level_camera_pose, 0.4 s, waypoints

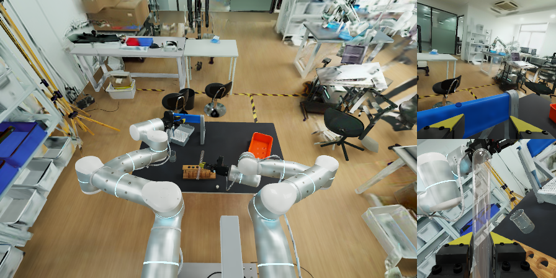R -32 1073 657, -96 1 28, 21 67 71, 19. L -179 967 972, 65 34 68, 75 -16 -64, 45. Camera 1269, 1 77 63, 100 -2 0
R492768414404501528521567571019 L455742493565534568575484436045

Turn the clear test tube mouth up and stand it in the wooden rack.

R492768415404500529500600500000 L455741493565533568558537427045
